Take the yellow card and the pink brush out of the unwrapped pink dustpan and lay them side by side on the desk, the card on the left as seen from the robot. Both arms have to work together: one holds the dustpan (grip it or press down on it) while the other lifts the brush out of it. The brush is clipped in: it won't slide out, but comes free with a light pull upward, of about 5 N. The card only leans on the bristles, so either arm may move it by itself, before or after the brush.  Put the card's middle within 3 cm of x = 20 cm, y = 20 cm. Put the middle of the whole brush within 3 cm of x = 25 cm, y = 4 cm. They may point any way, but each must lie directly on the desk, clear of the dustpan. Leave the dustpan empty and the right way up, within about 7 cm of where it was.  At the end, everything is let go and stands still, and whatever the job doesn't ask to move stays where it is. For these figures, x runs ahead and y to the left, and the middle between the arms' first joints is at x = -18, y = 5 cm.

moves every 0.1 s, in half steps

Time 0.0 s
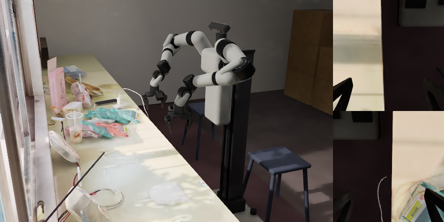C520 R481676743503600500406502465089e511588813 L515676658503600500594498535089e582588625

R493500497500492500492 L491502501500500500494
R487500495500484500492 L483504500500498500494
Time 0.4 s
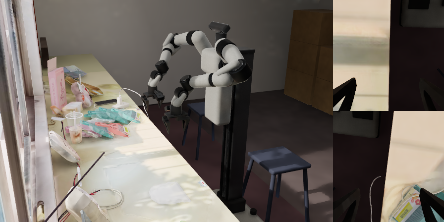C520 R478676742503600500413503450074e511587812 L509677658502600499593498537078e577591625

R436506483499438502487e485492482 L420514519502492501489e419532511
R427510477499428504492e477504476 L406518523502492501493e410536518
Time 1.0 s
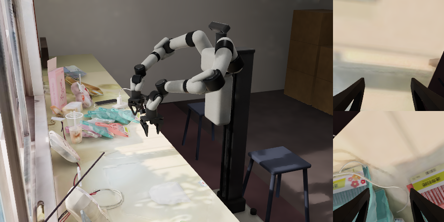C520 R452682737500600501478501403050e500595802 L477683663502600500589498547057e549603634

R426546468499432497500 L385514528501492503500
R434544465499440497500 L392514526501492503500
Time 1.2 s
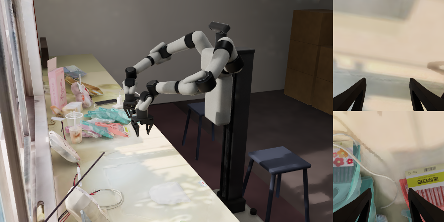C520 R443686735499600502501502400047e495601794 L466684664501600499586499550055e541606640

R447540465496454499500 L413514527
R459534468496468499500 L424510525502496501500
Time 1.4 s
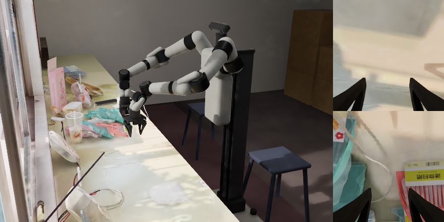C520 R437690733498600501515502401047e492606786 L457685666500600500585500552055e535608646

R476526474497484497500 L451510518
R486518480499494497500 L467506513
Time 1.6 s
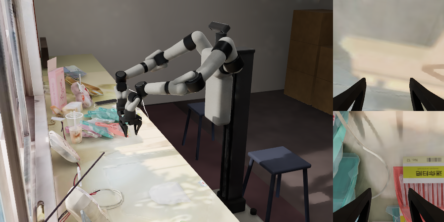C520 R434692732499600501520501402047e491609781 L452686667500600500585500553055e531609650

R497510486 L488504508
R501504492 L497504503
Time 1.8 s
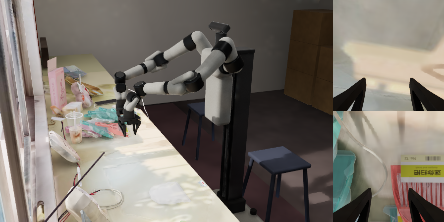C520 R433692731499600501520501402047e490610779 L451686668500600500585500553055e530609651

R503502497
hold
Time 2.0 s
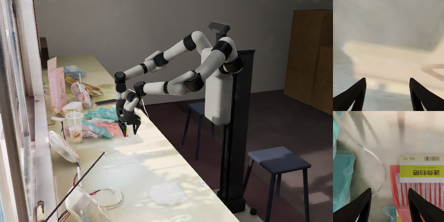C520 R433692730499600501520501402047e490610779 L451686668500600500585500553055e530609651

hold
hold
hold
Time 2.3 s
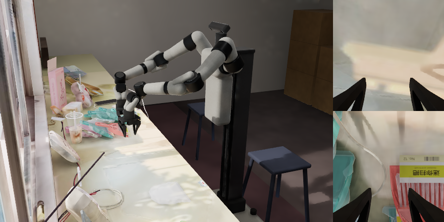C520 R434692730499600501521501402047e490610779 L451687668501600500585499552055e530609651

hold
hold
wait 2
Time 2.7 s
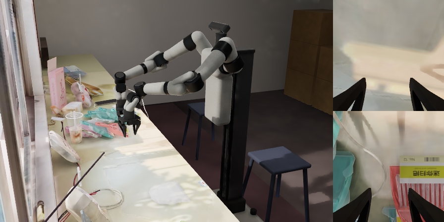C520 R434693731499600501521501402047e490610779 L451687668501600500585499552055e530609651

R505502498498500499460
R511502498498500499460
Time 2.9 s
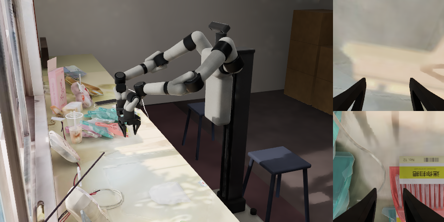C520 R434693730499600500521500402024e490610779 L451687668501600500585499552055e530609651

R522510499500500500466
R526514503500500500487
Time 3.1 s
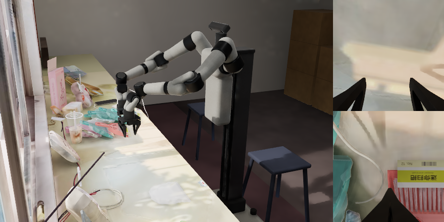C520 R436693730499600500522500402000e491610781 L451687668501600500585499552055e530609651

R528524504
R525528507
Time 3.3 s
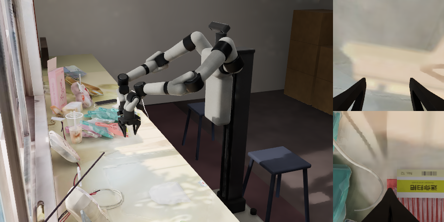C520 R439696730499600500522500402000e492611783 L451687668501600500585499552055e530609651

R518528503
R510526502
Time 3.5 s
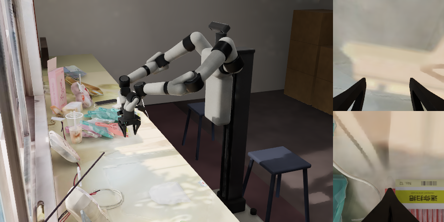C520 R440699731500600500521500402000e492612784 L451687668501600500585499552055e530609651

R503518499
R501514496
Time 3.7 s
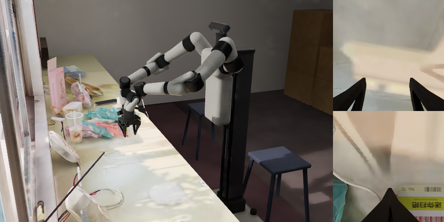C520 R441700731500600500522500402000e492613784 L451687668501600500585499552055e530609651

R505506476
R507502464
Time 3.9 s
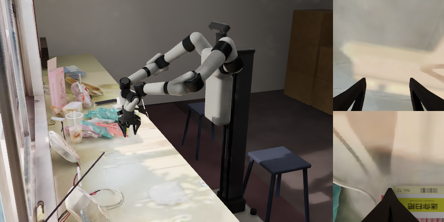C520 R441701728500600500522500402000e492614783 L451687668501600500585499552055e530609651

R511498448
R513500441
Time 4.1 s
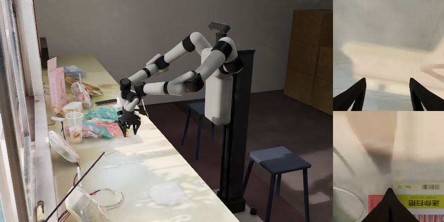C520 R442701724500600500522500402000e492615780 L451687668501600500585499552055e530609651

R514500445
R511498453
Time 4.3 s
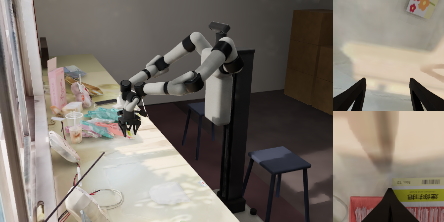C520 R444701718500600499522499402000e492616778 L451687668501600500585499552055e530609651

R505494474 L500500500500504500500
R502490488 L500500500499508502500
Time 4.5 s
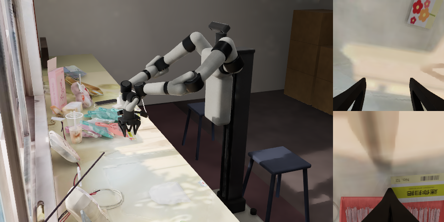C520 R444701716500600499522499402000e491616777 L451687669500600501586499551055e530609651

R496468511 L500500506499514502500
R491446529499500502500 L500502511499516502500
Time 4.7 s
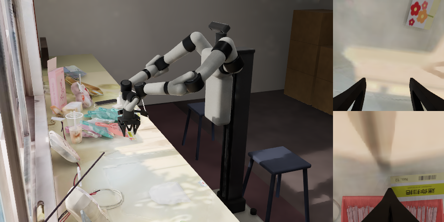C520 R445698717501600499522498402000e491614778 L451687669500600501588500547055e531609651

R469418555500500511514 L501510530498518499500
R456406571500502517508 L501514549498520499500
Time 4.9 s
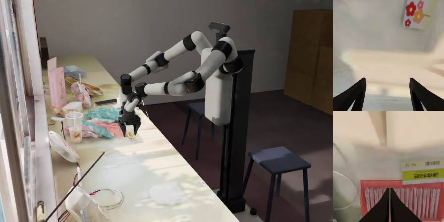C520 R441690722497600498522499402005e492609784 L451688671500600500591500542055e530609651

R438406580498502523519 L499520572500522500500
R427412582495502524512 L497524588502522501500
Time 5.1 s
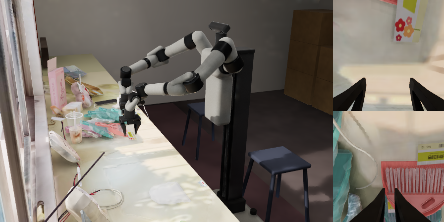C520 R436682729490599497521499402015e493603790 L451690678500600500594500535055e529611654

R423434574495502526522 L500526585500516500500
R425452564497502525515 L501524577500512500500
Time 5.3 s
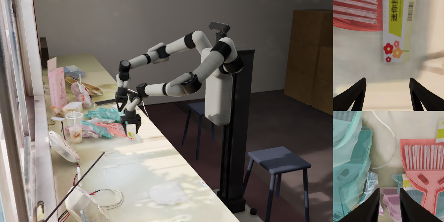C520 R427675737480598495521499402029e494600793 L451693687501600501596499529055e527612657

R448478543498500516508 L496516556499506502500
R467494526498500510500 L497510537
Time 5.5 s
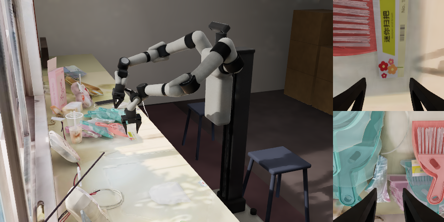C520 R422672739474596494522499402033e495599795 L451694692501600501596499527055e526614660

R487504512 L499504515
R498506506 L500502504
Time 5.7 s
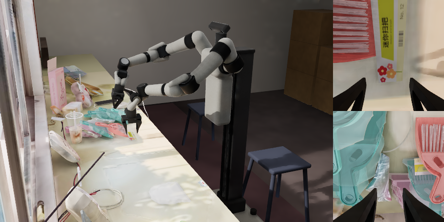C520 R421673740473596493522499402033e495600795 L451694693501600501596499528055e526614661

hold
hold
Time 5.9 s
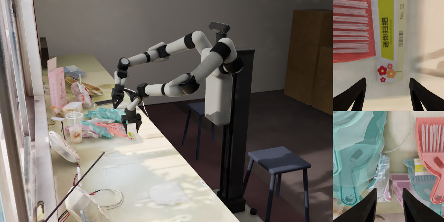C520 R421673740474596494522499402033e495600795 L451694693501600501596499528055e526614661

hold
hold
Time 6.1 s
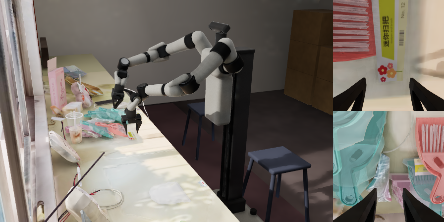C520 R421673740474596494522499402033e495600795 L451694693500600500596500528055e526614661

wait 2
L499504502
L499508504
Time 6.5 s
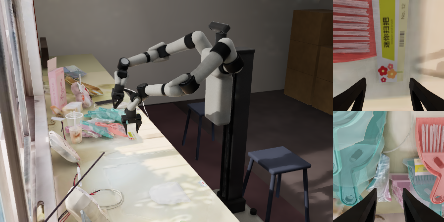C520 R421673740474596494522499402033e495600795 L451695693500600500596500528055e526614661

L500512504499500502500
L501508503
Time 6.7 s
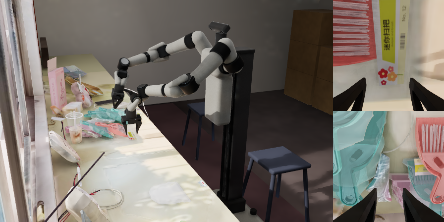C520 R421673740474596494522499402033e495600795 L451696694499600500596501528055e525615662

L503508503499498502500
L501508503
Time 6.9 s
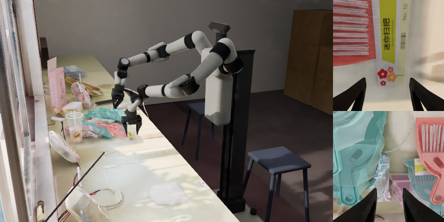C520 R421673740474596494522499402033e495600795 L451696693499600499596501529055e526616662

L502510507
L502510507499500502500
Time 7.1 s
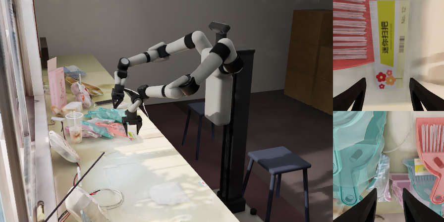C520 R421673740474596494522499402033e495600795 L451697694498600499596502529055e526616662

L500512504
L501512503499498502500
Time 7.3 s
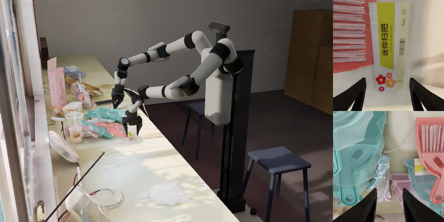C520 R421673740474596494522499402033e495600795 L451698695497600499596503529055e526617662

L501512503
L501512503
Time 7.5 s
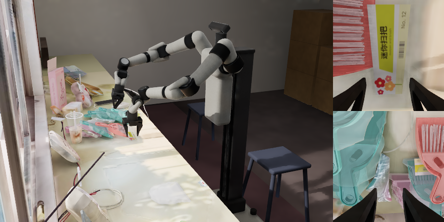C520 R421673740474596494522499402033e495600795 L451699695497600499595503530055e526618663

L500512500
L500510500
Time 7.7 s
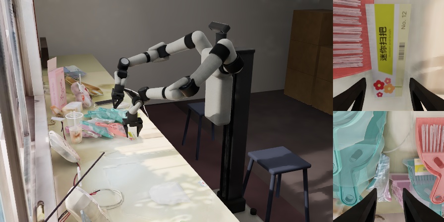C520 R421673740474596494522499402033e495600795 L451700695497600499595503530055e526618663

L500510500
L498508499
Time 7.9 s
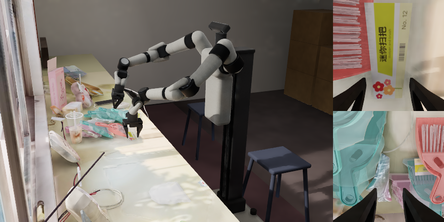C520 R421673740474596494522499402033e495600795 L451701695497600499595503530055e526619663

L498508499
L497508501
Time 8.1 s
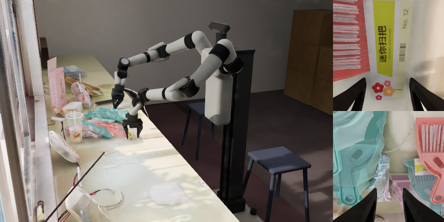C520 R421673740474596494522499402033e495600795 L452702695497600498595503531055e526619664

L499508504
L500500500
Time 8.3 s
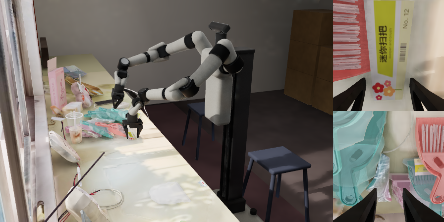C520 R421673740474596494522499402033e495600795 L452702695498600498595503531056e526619664

L500500500500500500500
hold
hold
L499502502
L499504502
L500504500
L500504500
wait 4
L500504500
hold
L500504500500500500495
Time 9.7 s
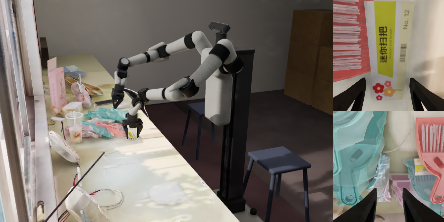C520 R421673740474596494522499402033e495600795 L451702695498600498595503531055e526619664

L500504500500500500495
L500504500500500500494
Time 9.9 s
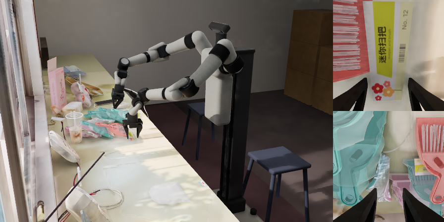C520 R421673740474596494522499402033e495600795 L452702695498600498595502531051e526619664

L498504499499500502494
L498504499499500502494
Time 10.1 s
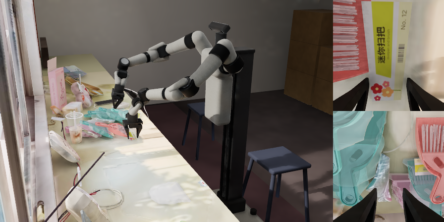C520 R421673740474596494522499402033e495600795 L452702695499600499595502531047e526619664

L497502497499500502494
L497502497499500502494
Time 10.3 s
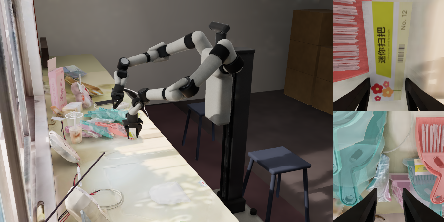C520 R421673740474596494522499402033e495600795 L452702695498600498595502531043e526619664

L499502497499500502494
L499502497499500502494
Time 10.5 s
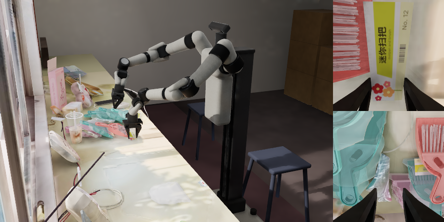C520 R421673740474596494522499402033e495600795 L452702695498600498595503531040e526619664

L499502497500502500494
L499502497500500500495
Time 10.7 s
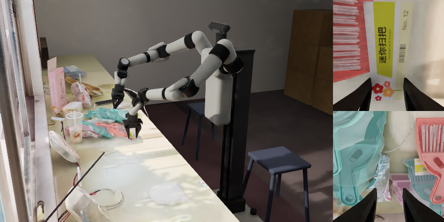C520 R421673740474596494522499402033e495600795 L452702695498600498595503531039e526619664

L501502498500500500495
L501498498500500500507
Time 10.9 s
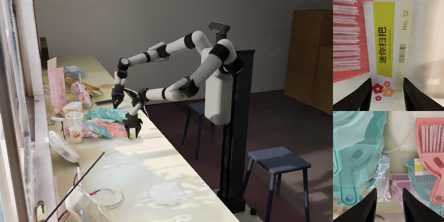C520 R421673740474596494522499402033e495600795 L452702695498600498595503531039e526619664

L501492498
L501482498
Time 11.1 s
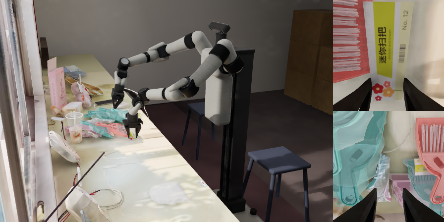C520 R421673740474596494522499402033e495600795 L451701696497600498595503531039e526619664

L500472500
L498466493
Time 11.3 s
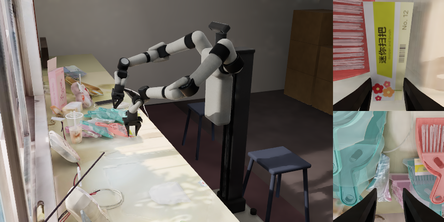C520 R421673740474596494522499402033e495600795 L451699696496600498595504530039e525618664

L501468492
L503482493
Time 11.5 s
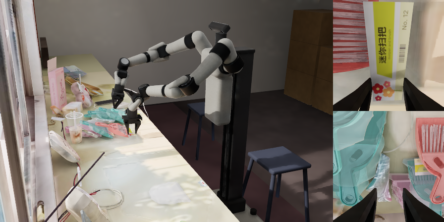C520 R421673740474596494522499402033e495600795 L451696696496600498595504530039e525616663

L504492495
L507500494
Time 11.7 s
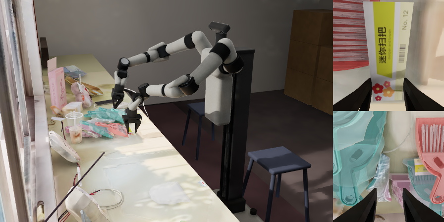C520 R421673740474596494522499402033e495600795 L451695696496600498595504530039e525616663

L506500496
L504500495
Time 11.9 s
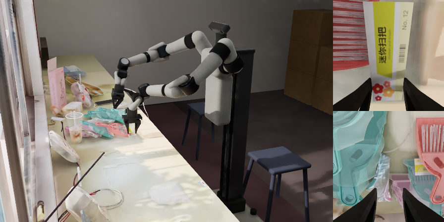C520 R421673740474596494522499402033e495600795 L451695696496600498595504530039e525616662

L504498495
L503498497
L503498497
L503498497
L503498497
L504498495
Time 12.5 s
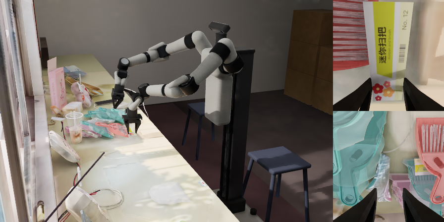C520 R421673740474596494522499402033e495600795 L451695696497600498595504530039e525616662

L502500494
hold
